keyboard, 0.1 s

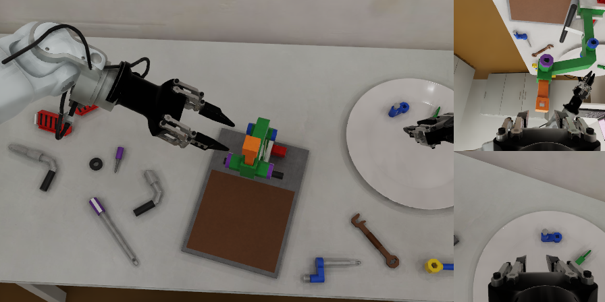R 387 1000 516, -27 83 49, 89 3 45, 35. L -3 757 376, 87 45 -23, 20 10 97, 45. Camera 1092, 0 91 42, 100 0 0

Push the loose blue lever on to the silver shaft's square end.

R> d4 f4 w5 k1 e1 L> a1 s1 k3 q2 l1
